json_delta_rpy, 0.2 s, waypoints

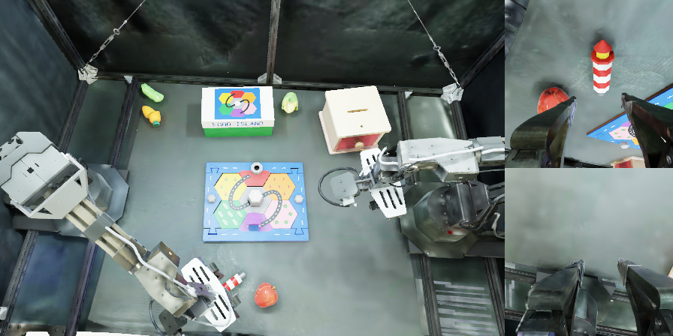R 4 -248 152, -1 0 -100, 96 27 0, 34. L -204 70 65, 18 -26 -95, 77 64 -3, 47. Camera -271 19 890, 41 1 -91, 5 -100 1

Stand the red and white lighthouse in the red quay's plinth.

{"right": {"position": {"x": 0.0, "y": -0.2, "z": -0.1}, "rotation": {"roll": -0.1, "pitch": 0.0, "yaw": 0.0}, "grip": 0.58}, "left": {"position": {"x": 3.0, "y": 3.6, "z": -27.4}, "rotation": {"roll": 1.5, "pitch": -0.5, "yaw": 0.0}, "grip": 0.80}}
